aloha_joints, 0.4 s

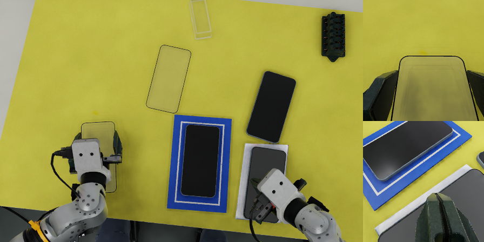R joints 22 -76 -9 -32 51 23 27, 214 -167 53, 48 59 -65, 78 -63 -1, 0. L joints -10 49 -31 -35 -64 18 61, 289 159 37, 87 10 -48, 13 -99 1, 70. Camera 144 -25 976, 20 1 -98, 7 -100 0
[-0.175, 0.859, -0.547, -0.602, -1.114, 0.321, 1.057, 0.88, 0.379, -1.325, -0.154, -0.556, 0.884, 0.393, 0.467, 0.00]

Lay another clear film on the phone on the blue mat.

[-0.353, 0.586, -0.737, -0.555, -1.035, 0.453, 1.262, 0.75, 0.379, -1.325, -0.154, -0.556, 0.884, 0.393, 0.467, 0.00]
